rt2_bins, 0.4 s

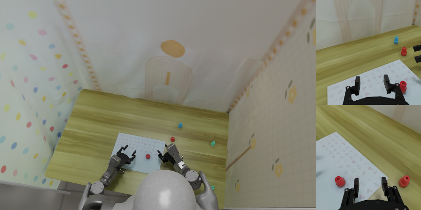R 338 9 92, 62 59 -52, 69 -72 1, 45. L 313 190 108, 86 -44 -25, -45 -89 0, 48. Camera 46 33 1300, 42 3 -91, 10 -99 2

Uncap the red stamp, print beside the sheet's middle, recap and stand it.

0 105 152 121 124 133 145 101 101 123 121 127 127 120 86
